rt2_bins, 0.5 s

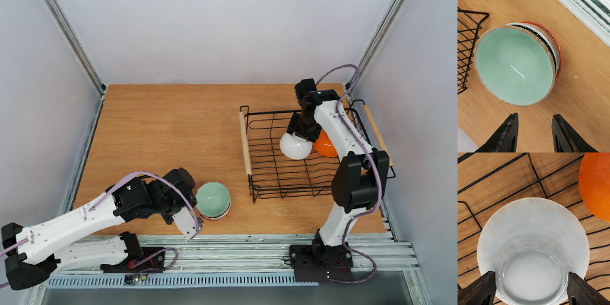R 378 -261 150, 20 -6 -98, -42 -91 -3, 53. L 120 106 180, 27 -37 -89, -52 72 -46, 28. Camera -151 2 941, 51 -1 -86, -1 -100 1

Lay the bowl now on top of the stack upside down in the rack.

0 128 127 128 128 128 128 126 128 128 128 128 127 128 179
